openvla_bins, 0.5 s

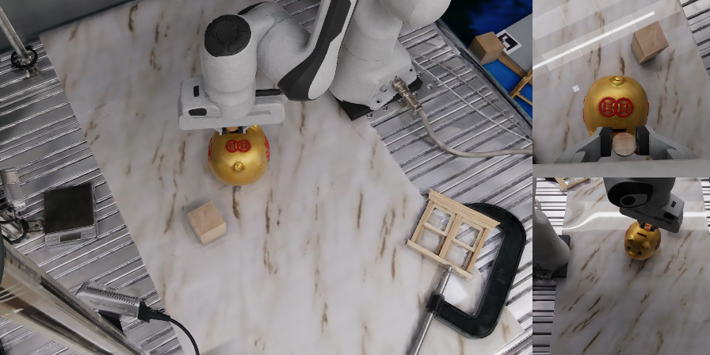R -68 -98 967, -4 39 92, -99 8 -8, 24. Camera 985, 4 -44 -90

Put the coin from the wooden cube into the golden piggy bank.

128 128 128 128 128 128 70
